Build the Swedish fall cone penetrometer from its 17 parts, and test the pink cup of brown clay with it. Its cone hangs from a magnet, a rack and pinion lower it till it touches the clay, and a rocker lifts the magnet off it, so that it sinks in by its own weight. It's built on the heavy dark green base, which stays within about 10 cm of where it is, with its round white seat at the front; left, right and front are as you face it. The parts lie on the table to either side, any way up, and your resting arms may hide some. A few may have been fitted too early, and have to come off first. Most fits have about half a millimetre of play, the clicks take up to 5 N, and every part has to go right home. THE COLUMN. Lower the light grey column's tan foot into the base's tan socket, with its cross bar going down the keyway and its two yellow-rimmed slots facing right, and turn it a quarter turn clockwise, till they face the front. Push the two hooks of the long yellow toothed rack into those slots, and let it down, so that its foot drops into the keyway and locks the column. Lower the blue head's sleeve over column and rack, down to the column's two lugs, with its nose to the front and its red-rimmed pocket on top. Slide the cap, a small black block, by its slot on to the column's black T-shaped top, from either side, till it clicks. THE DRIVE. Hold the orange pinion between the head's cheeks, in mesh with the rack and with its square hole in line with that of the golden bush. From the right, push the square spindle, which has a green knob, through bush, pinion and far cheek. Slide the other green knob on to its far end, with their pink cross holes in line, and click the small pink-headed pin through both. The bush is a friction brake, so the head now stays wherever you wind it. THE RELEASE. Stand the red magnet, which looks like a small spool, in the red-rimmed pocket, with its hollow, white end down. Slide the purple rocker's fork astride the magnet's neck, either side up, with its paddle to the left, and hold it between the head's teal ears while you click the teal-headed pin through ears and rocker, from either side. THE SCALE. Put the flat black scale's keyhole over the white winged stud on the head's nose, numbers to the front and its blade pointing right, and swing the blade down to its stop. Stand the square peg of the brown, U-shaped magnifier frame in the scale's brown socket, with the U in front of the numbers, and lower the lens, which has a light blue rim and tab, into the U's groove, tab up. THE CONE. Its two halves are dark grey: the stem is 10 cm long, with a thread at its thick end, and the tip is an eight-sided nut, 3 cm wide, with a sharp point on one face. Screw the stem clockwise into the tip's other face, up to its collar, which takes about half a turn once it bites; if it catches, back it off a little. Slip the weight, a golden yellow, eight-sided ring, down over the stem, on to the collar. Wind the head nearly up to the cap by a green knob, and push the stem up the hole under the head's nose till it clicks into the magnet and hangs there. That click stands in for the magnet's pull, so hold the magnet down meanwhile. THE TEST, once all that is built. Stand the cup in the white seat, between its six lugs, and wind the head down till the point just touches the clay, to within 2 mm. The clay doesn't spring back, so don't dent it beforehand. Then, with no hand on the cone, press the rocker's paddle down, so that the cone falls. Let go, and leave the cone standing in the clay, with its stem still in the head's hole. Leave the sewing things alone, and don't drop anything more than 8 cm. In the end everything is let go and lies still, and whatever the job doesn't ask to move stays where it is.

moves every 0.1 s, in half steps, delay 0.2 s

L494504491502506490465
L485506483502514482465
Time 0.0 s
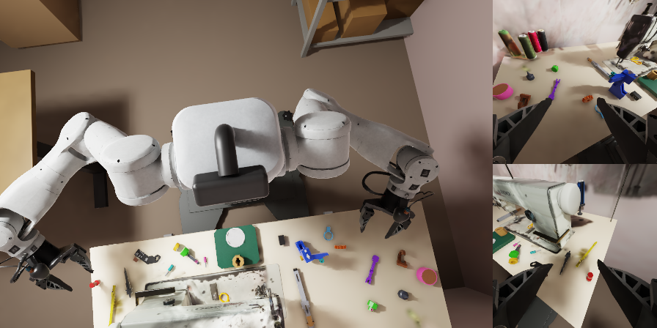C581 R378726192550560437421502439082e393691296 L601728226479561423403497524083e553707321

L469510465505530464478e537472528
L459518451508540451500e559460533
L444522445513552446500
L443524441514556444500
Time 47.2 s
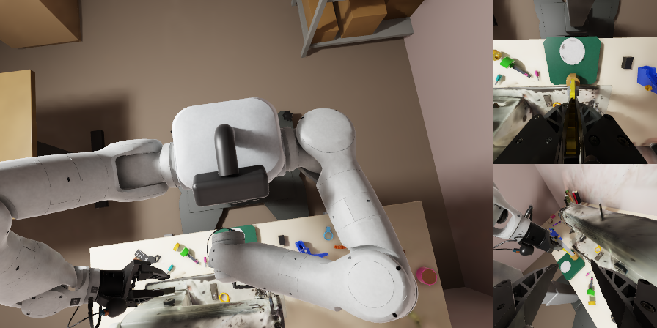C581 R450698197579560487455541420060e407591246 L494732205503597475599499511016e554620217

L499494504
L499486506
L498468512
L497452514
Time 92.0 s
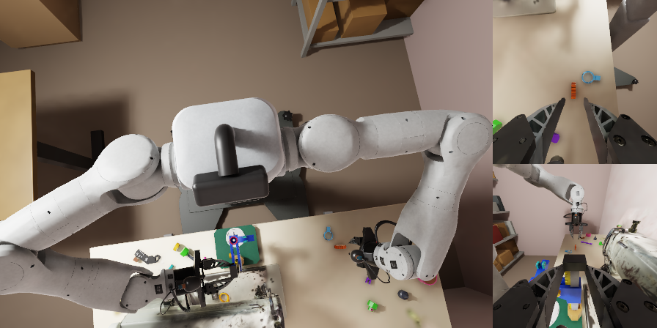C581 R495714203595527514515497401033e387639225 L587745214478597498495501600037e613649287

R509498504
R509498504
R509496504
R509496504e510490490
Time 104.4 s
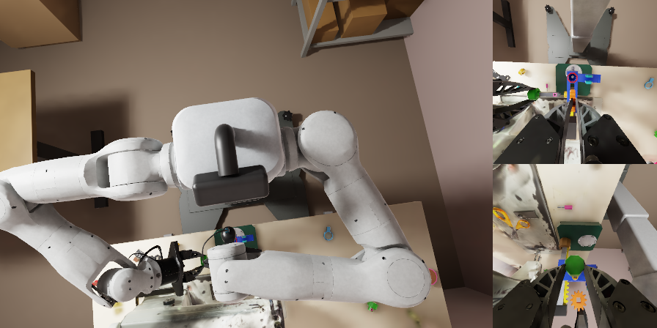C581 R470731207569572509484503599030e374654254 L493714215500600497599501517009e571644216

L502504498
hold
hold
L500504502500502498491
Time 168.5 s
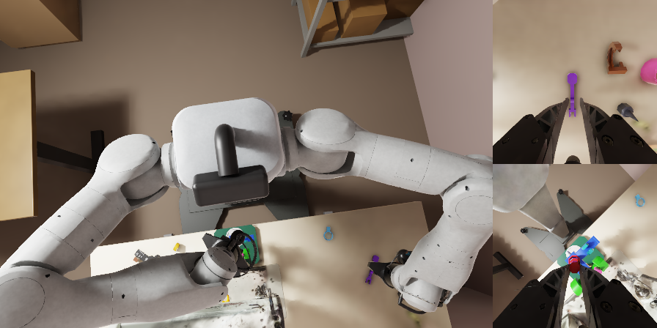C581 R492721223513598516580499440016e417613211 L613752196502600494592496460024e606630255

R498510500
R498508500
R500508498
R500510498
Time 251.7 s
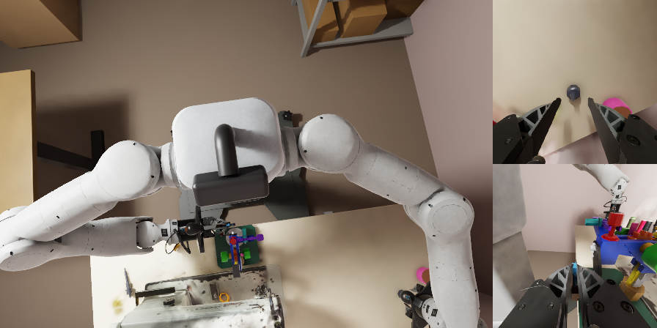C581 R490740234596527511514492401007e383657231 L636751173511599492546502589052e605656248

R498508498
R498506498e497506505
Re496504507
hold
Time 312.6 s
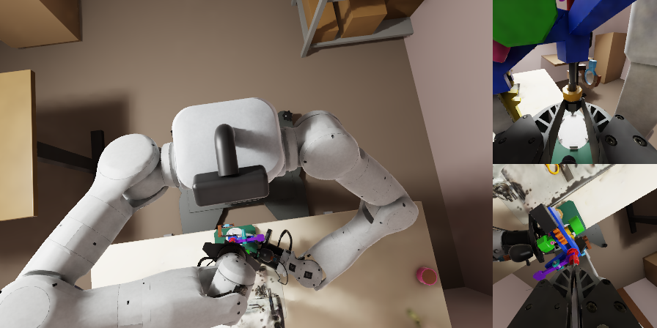C581 R492709223497598522407489536000e419620207 L490744222411527536538504592028e594686249

Re509480508 L500488500
L500488500
L500488500
L500490500
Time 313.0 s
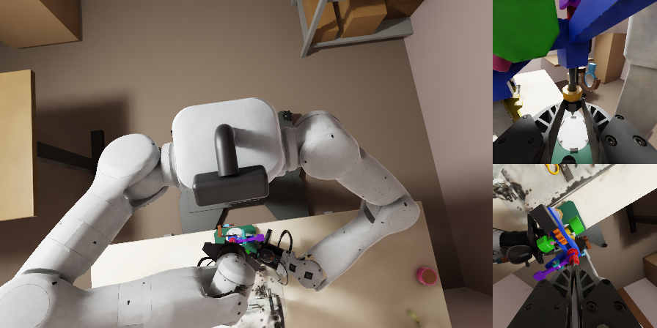C581 R492709223497598522407489536000e420618207 L490742222411527536538504592028e594685249

L500490500
L500488500
L500488500
Re507486506 L500488500
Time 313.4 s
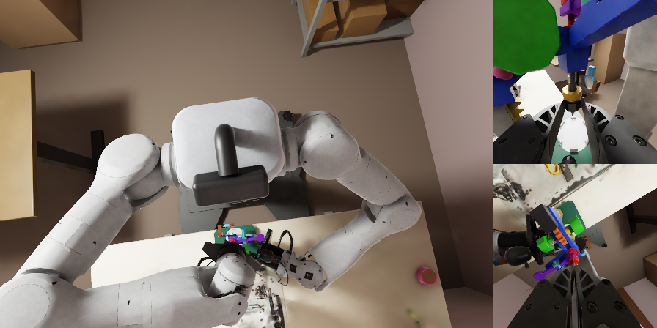C581 R492709223497598522407489536000e420617208 L490741222411527536538504592028e595685250

Re507484506 L500490500
L500492500
L500492500
L498492502
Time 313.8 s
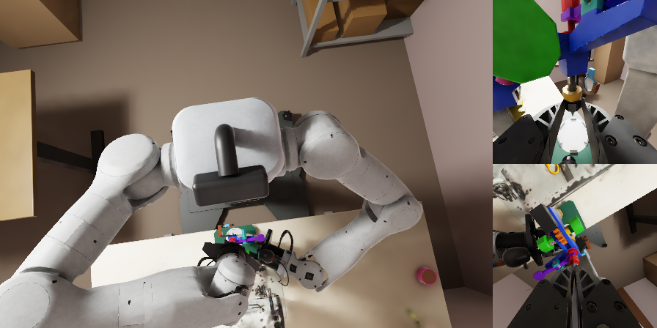C581 R492709223497598522407489536000e420616208 L490740222411527536538503592028e595684250

L498492502
L498492500
L498492500
L498494500
L498494502
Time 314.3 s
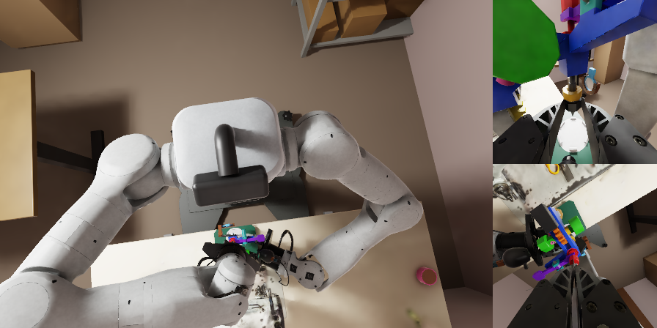C581 R492709223497598522407489536000e420615208 L490740223411527536538503592028e596684250

L498494502
L498494500
L498494500
L498496500
L498496500
L498496500
L498496500
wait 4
R500498498 L498498500500500500514
R500492498 L500500500500500500512
R501478494 L502506500500500498510
R504466491 L512528501502498492500
R507458487 L514522501501498494500
R505454487 L515512497
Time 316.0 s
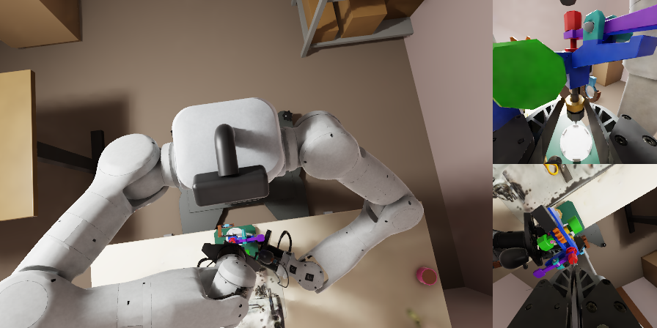C581 R491707223496597522407488536000e420615209 L489736222410524536538505592039e596684250

R507462487 L524504493
R506472491e502472519 L531498488
R501486494499510494540e488478520 L541496482
R496498491500522492540 L543494478
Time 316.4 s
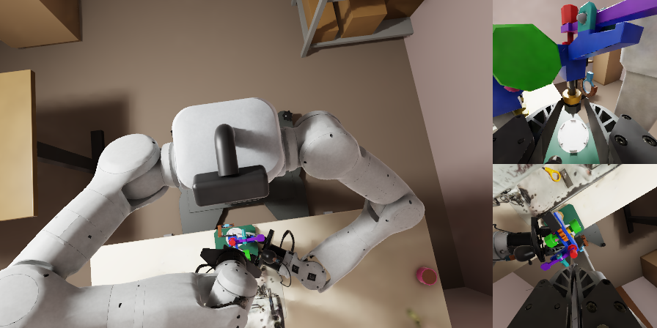C581 R492699221496597522407488536000e418612211 L492738222410525536538504592039e596683250

R489510494505544487536 L537496481
R488516491508560481516 L530498484
R481520492515566479505 L533504489502494490537
R481520494519570477500 L541508488506488481537
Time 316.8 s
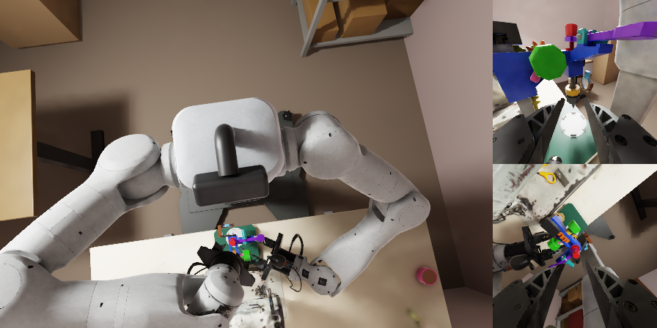C581 R491699219510597523417495556044e410613216 L498736219410525536538504592039e599680252

R481520494525570477500 L570510488511478468524
R481520494529568478500 L597514488515468458506
R481520492536568477500e422594569 L616516483516460454500e548444584
R481520492539566478500e433592578 L620516484516456454500e541444586
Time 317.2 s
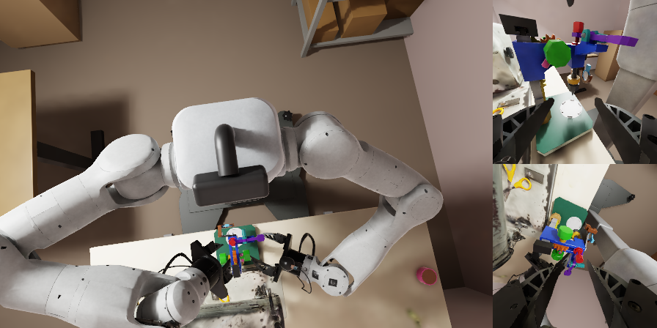C581 R488703217534591524449496586046e392624224 L506737217411535530530495595075e603676255

R481520492544562476500 L622516485515450456500
R482518490546560477500 L623516487515448458500
R481520486550558478500 L622512485513446460500
R479522485554554479500 L622512485510446463500
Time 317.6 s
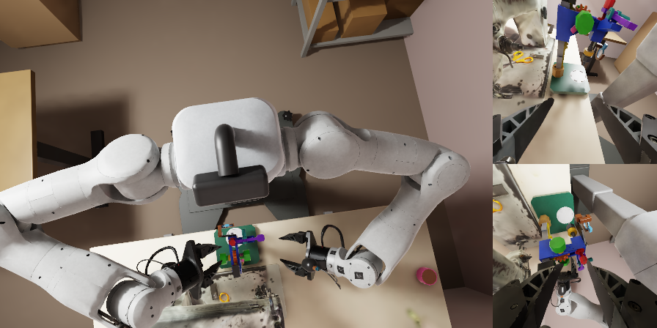C581 R484707216562574526495471596046e378643240 L531740213422563506490477597076e611663273

R479522483558550477500 L621510487507444467500
R477522483560548478500 L623512487505442466500
R475524483562544478500 L621512489502440470500
R475526484564540477500 L621512489501438474500
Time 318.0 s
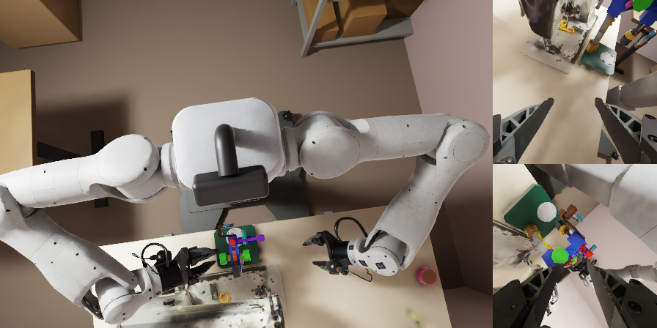C581 R481710214580554524518439577046e374650250 L552742210440579486452478585076e613652285

R475528484566532477500 L622516495499438475500
R476528487568528476500 L620516494495438476500
R479528485566522477500 L619516496492438480500e494464517
R482528488564518479500 L618514494489438483500e496472507
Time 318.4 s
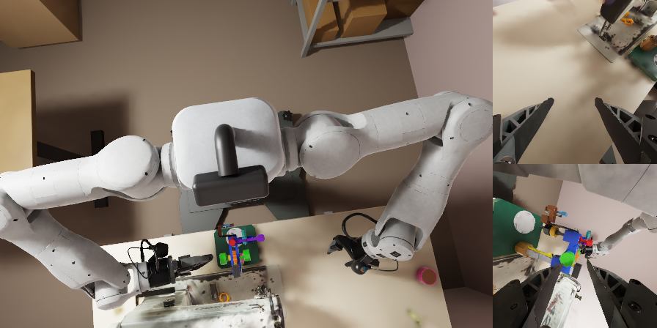C581 R477713211595524519518406529046e375651249 L579745205471588462414493550076e612644295

R497524493546512485500e517520457 L620520503489438485500
R513520499530506492500e514522470 L619520498484440487500
R521506498513502495500 L621518497479440485500
R518504500 L618518494476442489500
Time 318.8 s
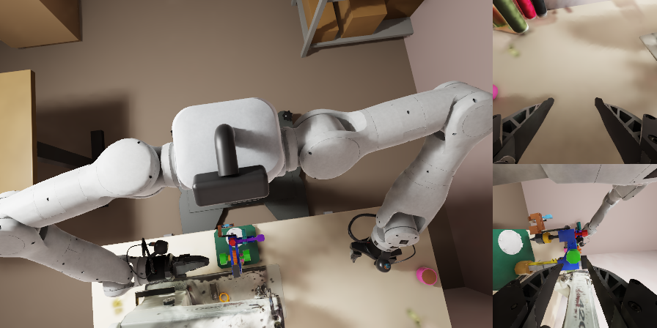C581 R475717210599504514506401489046e378653239 L603746202502584446400507507076e612640297

R511500496 L615520498473444490500
R505498497 L618518494468444489500
R501498496 L611522495465450493500
R501498496 L610522492465452493500
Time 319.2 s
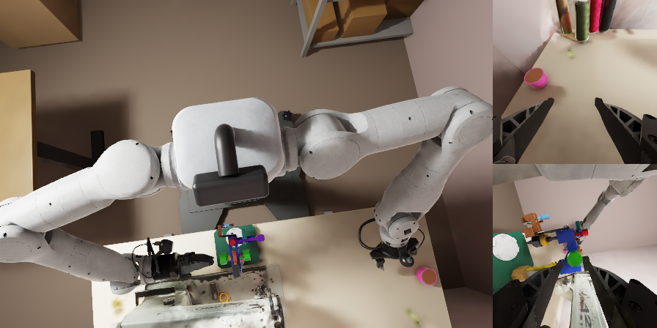C581 R478718210599502514504401485046e380655236 L628748199534570437408511462076e612644294

R501498496 L594524491473462494500
R501498496 L571526484478476495500
L546522487488488498500
L524520491
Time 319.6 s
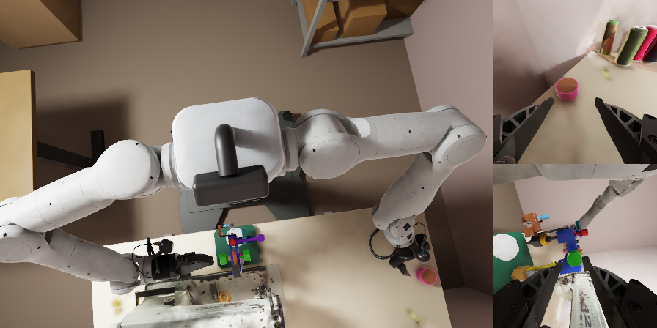C581 R478718210599502514504401485046e380655236 L649751196557552436425501434076e613653287

L511510496
L506504499
hold
hold
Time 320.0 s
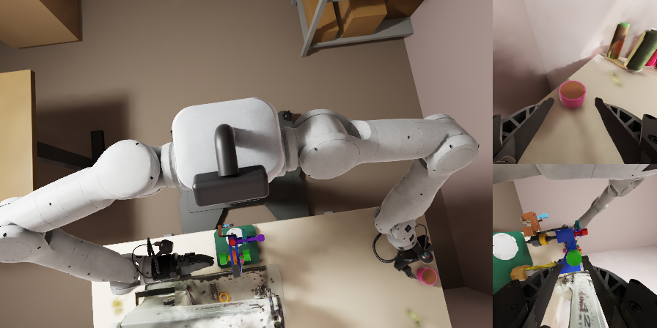C581 R478718210599502514504401485046e380655236 L653753194559549436427499432076e613658284

L505502497
L508506493
L515510485
L521512480
L523512480
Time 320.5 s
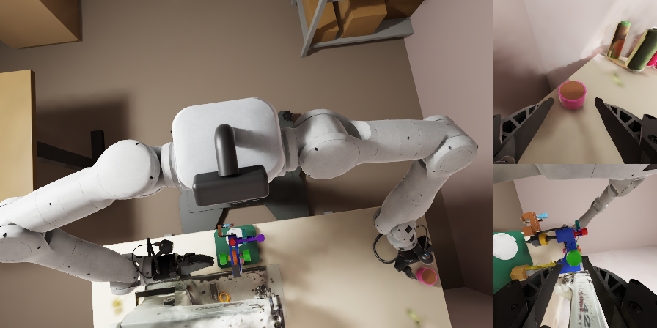C581 R478718210599502514504401486046e380655236 L654754193559550436427499432076e613659283

L521514480
L515512485
L511508488
L508504493
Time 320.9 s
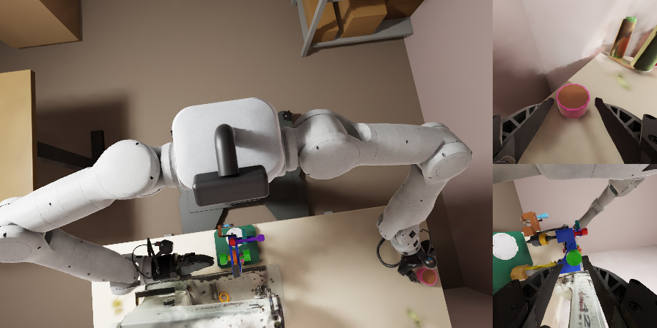C581 R478718210599502514504401486046e380655236 L658757190559550436427499432076e612662280

L505502495
L504502499
L502500498
L502500500500498498460
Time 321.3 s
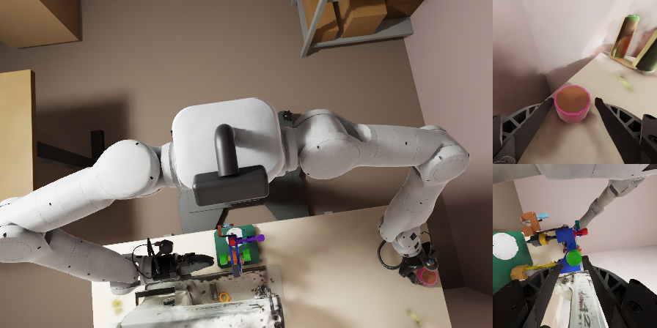C581 R478718210599502514504401486046e380655236 L659758188559549436427499432076e612663279

L502500500500498498460
L500500498500500498460
L500500500500500500460
L502500500500500500460
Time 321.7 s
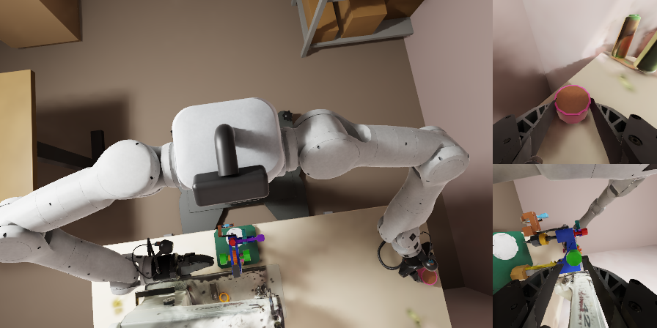C581 R478718210599502514504401486046e380655236 L659758188560549437427500431054e612664279

L502500500500500500460
hold
hold
hold
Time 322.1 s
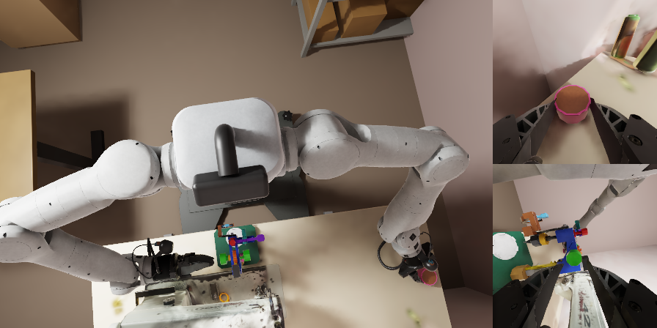C581 R478718210599502514504401486046e380655236 L659758188560549436427500432054e612664279

hold
L500494502
L500490502
L496474501
L492460500502504500490
L469458504508512502490
L449462510512518502490
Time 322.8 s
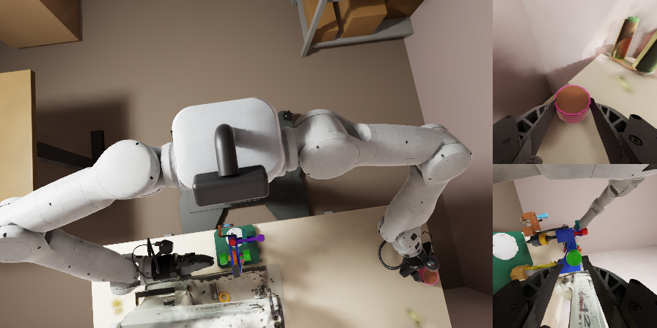C581 R478718210599502514504401486046e380655236 L658755189559550437427500432054e612661281

L417476515516530503490
L402488520520536504490
L393496524522540505490
L390496526520540504490
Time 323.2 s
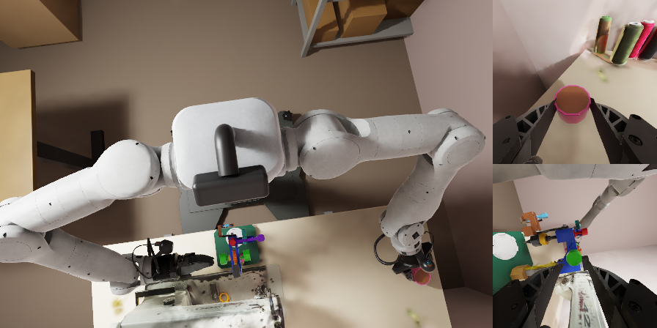C581 R478718210599502514504401486046e380655236 L645750191547558434417505445054e613653287

L390498528517542506490
L388500528517542506490
L392500528516542503490
L389496524513544505490
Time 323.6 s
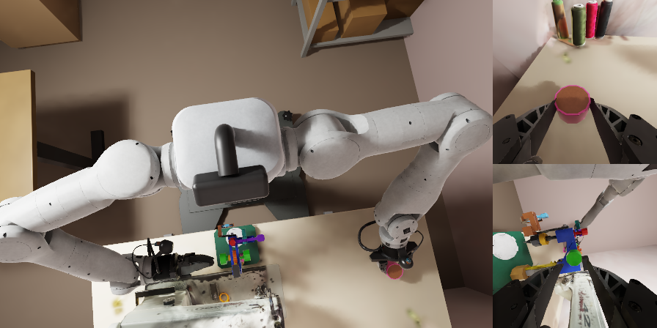C581 R478718210599502514504401486046e380655236 L623750196524569432404508473054e613646293

L390498526511544506490
L390496526509544506490e498476498
L390498528509544506490e499482494
L387506533509546506490
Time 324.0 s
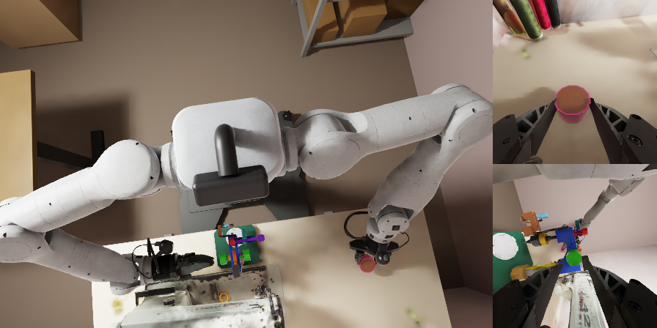C581 R478718210599502514504401486046e380655236 L603750200503575434400506502054e612642296

L387504531505546507490
L386498525502546509490
L384498525502546511490
L385498523500546510490
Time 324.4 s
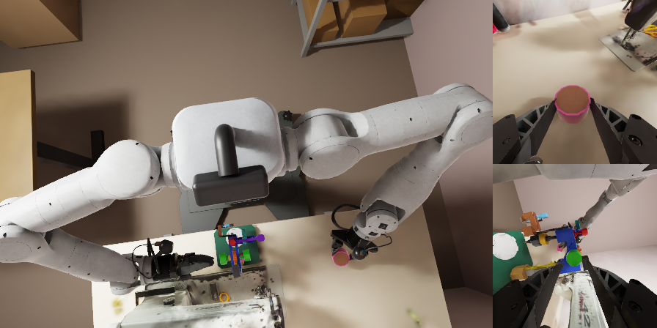C581 R478718210599502514504401486046e380655236 L578750206477578442407501538054e612640294

L384498525496546511490
L380498526495544513490
L382498526495544513490
L381496524493544515490
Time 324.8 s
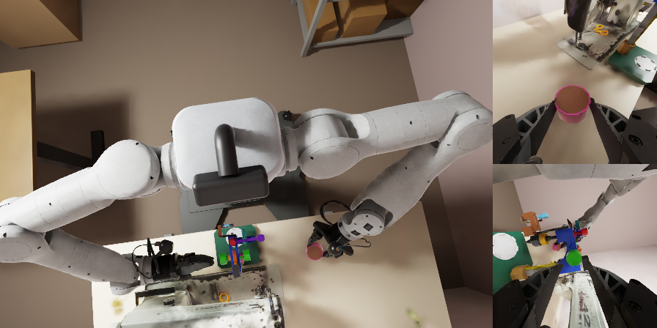C581 R478718210599502514504401486046e380655236 L556750211454575452425496566054e613645292

L382496524488544516490
L384498525488544516490
L384500527488542518490
L382498526488540520490
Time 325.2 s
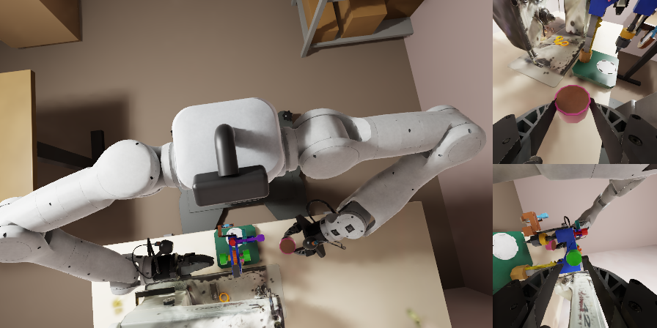C581 R478718210599502514504401486046e380655236 L533750216434567466450494586054e613655287

L390500526488538518490e480584477
L397502523486536518490e475588483
L425512519490524516490
L448520516496516511490
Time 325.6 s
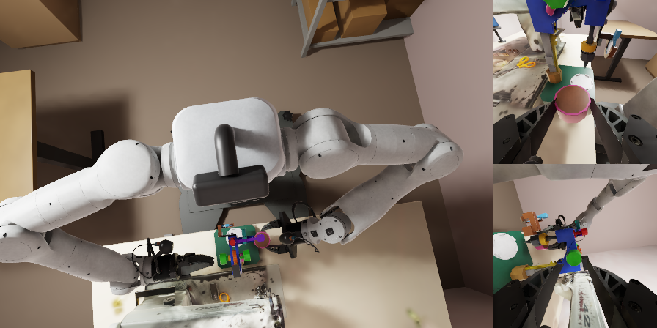C581 R478718210599502514504401486046e380655236 L513749221421558480474498597054e611667281

L476520507499506504490
L489516506
L495508503
L495502503
